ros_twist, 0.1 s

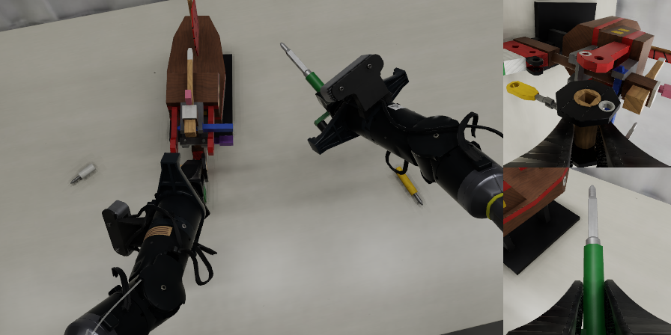R 429 -145 170, 69 37 -62, 52 -85 7, 14. L 334 66 170, 81 -26 -53, 55 1 84, 17. Camera 76 18 904, 33 -4 -94, -13 -99 0

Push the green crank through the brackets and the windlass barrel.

right_twist: {linear: {x: -0.161, y: 0.047, z: 0.110}, angular: {x: -0.24, y: 0.04, z: 1.19}}
right_gripper: {position: 0.000}
left_twist: {linear: {x: 0.000, y: 0.000, z: 0.000}, angular: {x: 0.00, y: 0.00, z: 0.00}}
left_gripper: {position: 0.002}
